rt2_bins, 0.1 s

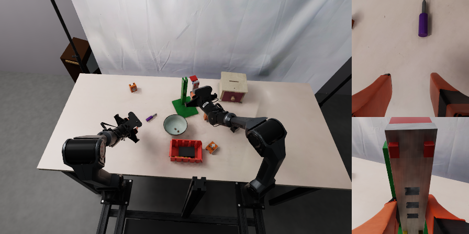R 448 -49 183, 87 36 -35, 39 -92 0, 28. L 310 265 77, 68 -18 -71, -62 -65 -43, 42. Camera -193 48 943, 54 0 -84, 2 -100 2

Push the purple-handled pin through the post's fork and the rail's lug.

0 128 128 128 128 128 128 255 133 125 125 116 128 125 147
